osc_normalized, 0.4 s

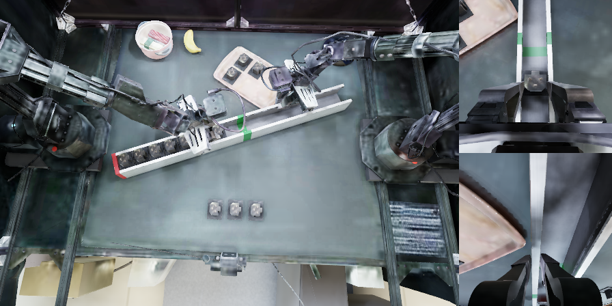R 117 -129 62, -18 46 -87, -93 -36 0, 8. L 20 54 80, 20 -52 -83, -94 -34 -1, 32. Camera -270 -1 813, 30 2 -96, 4 -100 -1

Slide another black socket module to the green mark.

[0.000, 0.000, 0.000, 0.000, 0.000, 0.000, 1.00, 0.137, -0.366, -0.001, 0.000, 0.000, 0.000, 0.24]
